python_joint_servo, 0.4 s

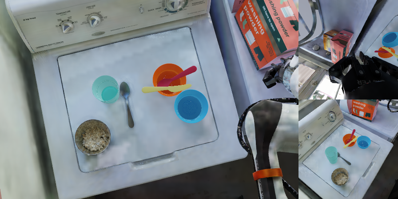R joints -4 -2 -16 -102 -3 126 -39, 619 -231 309, 37 -17 -91, -29 91 -29, 25. Camera 485 161 1155, 14 -3 -99, -22 -98 0
arm.servo_j([-0.065, -0.029, -0.278, -1.785, -0.051, 2.194, -0.680])
arm.gripper.move(0.025)

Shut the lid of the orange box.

arm.servo_j([-0.109, 0.201, -0.301, -1.510, 0.069, 2.152, -0.797])
arm.gripper.move(0.005)
